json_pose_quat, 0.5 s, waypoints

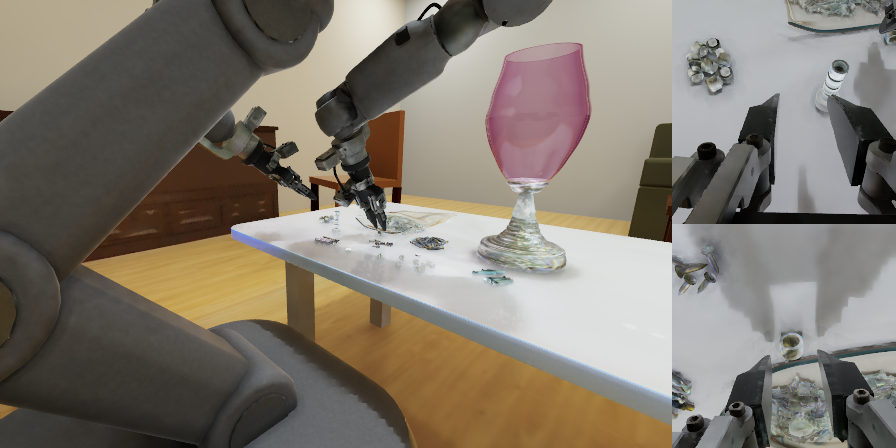R 344 35 25, 45 -7 -89, 14 99 0, 30. L 237 181 97, 76 -21 -61, -26 -97 0, 29. Camera -287 -452 217, 68 70 -23, 72 -70 0
{"right": {"position": [0.344, 0.035, 0.025], "rotation": [0.234, 0.069, 0.970, -0.018], "gripper": 0.030}, "left": {"position": [0.237, 0.181, 0.097], "rotation": [0.059, 0.890, -0.118, 0.436], "gripper": 0.029}}

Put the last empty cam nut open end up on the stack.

{"right": {"position": [0.346, 0.033, 0.012], "rotation": [0.232, 0.068, 0.970, -0.018], "gripper": 0.024}, "left": {"rotation": [0.058, 0.890, -0.118, 0.436]}}
